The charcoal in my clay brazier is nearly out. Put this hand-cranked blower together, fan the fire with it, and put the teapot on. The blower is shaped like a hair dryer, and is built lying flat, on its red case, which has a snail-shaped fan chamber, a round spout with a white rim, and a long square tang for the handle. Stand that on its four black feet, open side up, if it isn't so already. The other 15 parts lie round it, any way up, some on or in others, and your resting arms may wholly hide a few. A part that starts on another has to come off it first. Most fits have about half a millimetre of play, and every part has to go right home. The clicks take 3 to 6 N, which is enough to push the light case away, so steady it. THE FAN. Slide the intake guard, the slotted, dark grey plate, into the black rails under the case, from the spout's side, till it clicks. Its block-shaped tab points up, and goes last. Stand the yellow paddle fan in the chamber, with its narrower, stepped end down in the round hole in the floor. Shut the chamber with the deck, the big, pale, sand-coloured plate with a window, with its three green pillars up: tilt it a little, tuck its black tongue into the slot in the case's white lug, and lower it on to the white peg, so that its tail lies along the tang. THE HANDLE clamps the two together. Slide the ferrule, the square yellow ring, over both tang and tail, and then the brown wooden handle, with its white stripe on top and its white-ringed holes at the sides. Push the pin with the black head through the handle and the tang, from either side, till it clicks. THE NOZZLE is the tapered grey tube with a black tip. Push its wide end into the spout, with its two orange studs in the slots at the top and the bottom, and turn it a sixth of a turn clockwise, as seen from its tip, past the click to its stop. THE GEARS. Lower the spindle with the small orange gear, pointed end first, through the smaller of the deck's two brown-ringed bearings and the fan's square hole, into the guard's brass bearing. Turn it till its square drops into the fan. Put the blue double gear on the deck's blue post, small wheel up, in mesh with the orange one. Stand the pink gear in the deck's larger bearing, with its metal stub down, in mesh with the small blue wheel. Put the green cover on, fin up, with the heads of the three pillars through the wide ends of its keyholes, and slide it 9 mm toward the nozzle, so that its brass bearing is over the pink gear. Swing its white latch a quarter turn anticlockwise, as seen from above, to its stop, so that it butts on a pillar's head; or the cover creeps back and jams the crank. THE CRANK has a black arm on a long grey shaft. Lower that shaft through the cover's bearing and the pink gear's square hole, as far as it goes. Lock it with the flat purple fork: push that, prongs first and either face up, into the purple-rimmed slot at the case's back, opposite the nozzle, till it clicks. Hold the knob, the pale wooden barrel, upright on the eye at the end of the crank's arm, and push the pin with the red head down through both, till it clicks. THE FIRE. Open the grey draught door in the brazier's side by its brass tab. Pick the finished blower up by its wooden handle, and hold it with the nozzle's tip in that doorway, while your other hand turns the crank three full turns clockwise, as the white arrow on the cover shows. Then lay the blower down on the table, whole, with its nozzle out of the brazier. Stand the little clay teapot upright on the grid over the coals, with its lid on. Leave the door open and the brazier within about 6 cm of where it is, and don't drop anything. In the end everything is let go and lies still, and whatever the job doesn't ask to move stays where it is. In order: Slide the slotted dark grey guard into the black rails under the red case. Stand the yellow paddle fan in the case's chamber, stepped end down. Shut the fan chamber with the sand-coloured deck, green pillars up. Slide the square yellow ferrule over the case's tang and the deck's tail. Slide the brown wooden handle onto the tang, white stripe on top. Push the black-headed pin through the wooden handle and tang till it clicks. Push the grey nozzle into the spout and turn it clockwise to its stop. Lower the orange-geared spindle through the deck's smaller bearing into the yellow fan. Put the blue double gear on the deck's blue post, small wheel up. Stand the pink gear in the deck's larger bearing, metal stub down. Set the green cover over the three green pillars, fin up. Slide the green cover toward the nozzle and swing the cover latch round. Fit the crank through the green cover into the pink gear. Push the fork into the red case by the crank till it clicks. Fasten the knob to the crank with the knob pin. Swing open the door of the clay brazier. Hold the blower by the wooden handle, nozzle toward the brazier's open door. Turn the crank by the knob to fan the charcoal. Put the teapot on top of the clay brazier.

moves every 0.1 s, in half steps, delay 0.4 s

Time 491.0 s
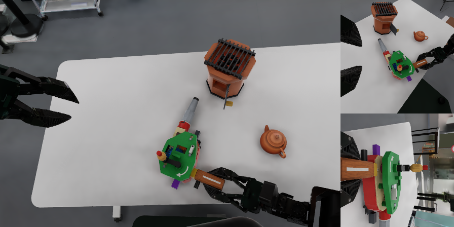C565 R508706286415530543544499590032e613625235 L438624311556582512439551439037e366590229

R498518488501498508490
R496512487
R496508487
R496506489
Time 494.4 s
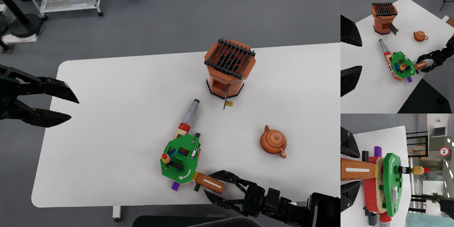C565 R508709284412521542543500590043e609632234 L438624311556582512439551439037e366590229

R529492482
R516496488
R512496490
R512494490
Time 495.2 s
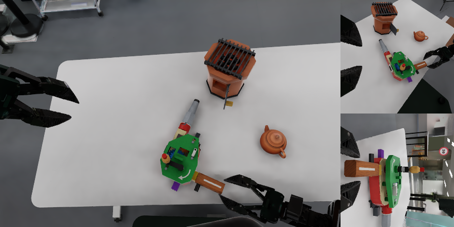C565 R520705279412521542543500590043e614627229 L438624311556582512439551439037e366590229

R512498490
R505500493
R503502494
R499500496
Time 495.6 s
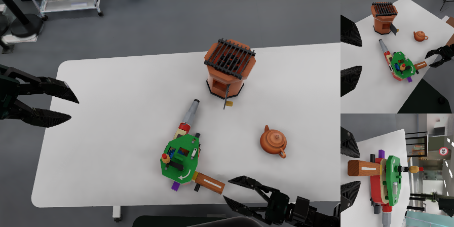C565 R522704278412521542543500590043e615625228 L438624311556582512439551439037e366590229

R499500496
R501502496
R503502496
hold
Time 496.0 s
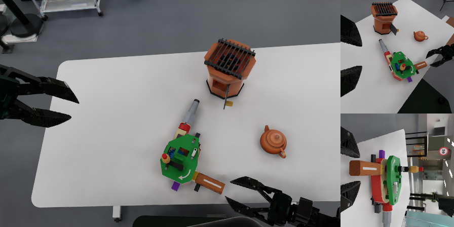C565 R523704277412521542543499590043e616625228 L438624311556582512439551439037e366590229

hold
hold
hold
R522484501498506500500
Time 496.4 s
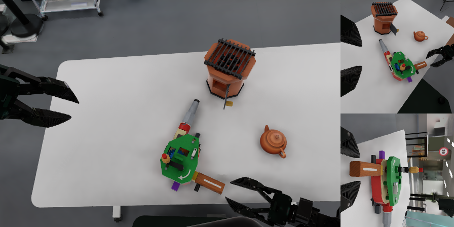C565 R523704277412521542543500590043e616624227 L438624311556582512439551439037e366590229

R544470503496512497500
R562482520493522493500
R563494536491528493500
R546500531493522495500
R546502531493522493540
R555504537491526493540
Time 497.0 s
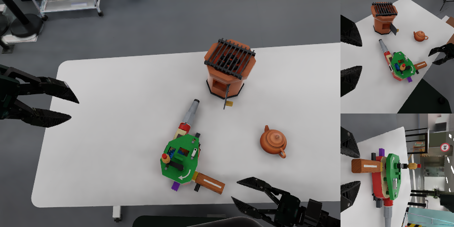C565 R529701277415523547548501588043e619620224 L438624311556582512439551439037e366590229

R548502532495522493540
R546504531495522493526
R555506537491526493514
R548504532493522495506
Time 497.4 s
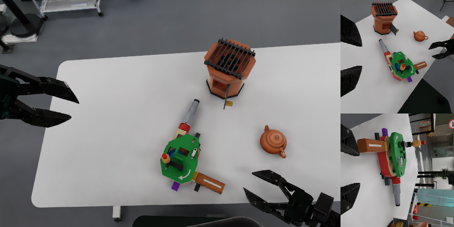C565 R542702285427532561565503576067e622614220 L438624311556582512439551439037e366590229

R545500533495522495500
R555504539493526493500
R547500534495522493500
R541500533495520493500
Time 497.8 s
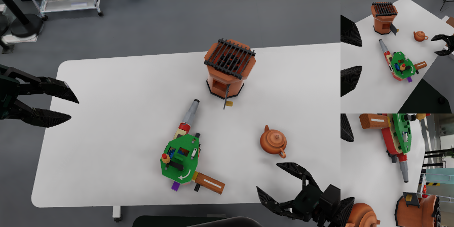C565 R551703291439538569576503565094e624610217 L438624311556582512439551439037e366590229

R545502535495522493500
R543500535495520493500
R525498524496512497500
R512500524498508498500
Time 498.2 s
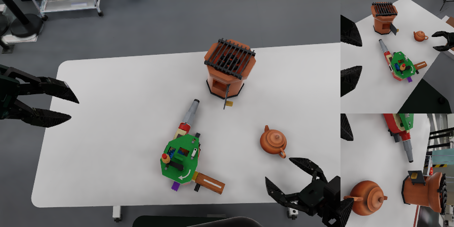C565 R561705297453545576586503552094e625607215 L438624311556582512439551439037e366590229

R508506526500508498500
R504506527500508498500
R503506523
R503506521498504500500
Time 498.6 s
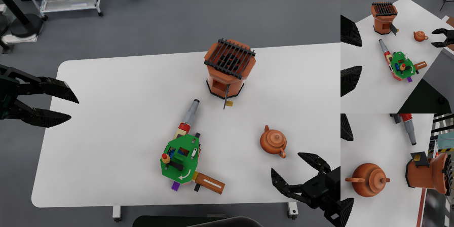C565 R568706302463549579591501542094e625606215 L438624311556582512439551439037e366590229

R503506519498504500500
R501504518500504498500
R503504519
R502502514500504500500
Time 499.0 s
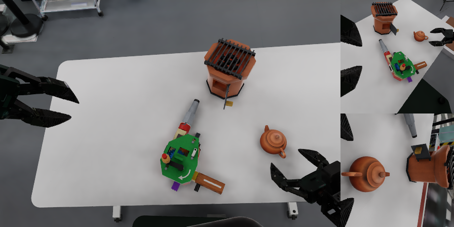C565 R569707306466550580592501538094e625608217 L438624311556582512439551439037e366590229

R502500510
R499500506
R497498504
R499498504
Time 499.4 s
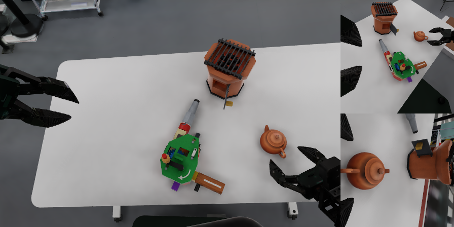C565 R569708308469550581593500536094e624608218 L438624311556582512439551439037e366590229

R499498504
hold
hold
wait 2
R493512519
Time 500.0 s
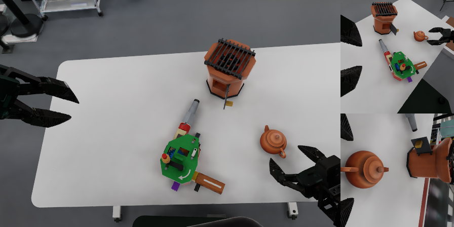C565 R569708309469550581593500536094e624609219 L438624311556582512439551439037e366590229

R487520534
R486518536
R492516527
R495514521
R493512517
R496510516
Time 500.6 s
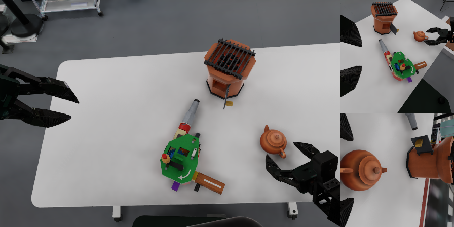C565 R567711314469550581593501536094e622612223 L438624311556582512439551439037e366590229

R496508514
R497506508
R497506508
R496506510
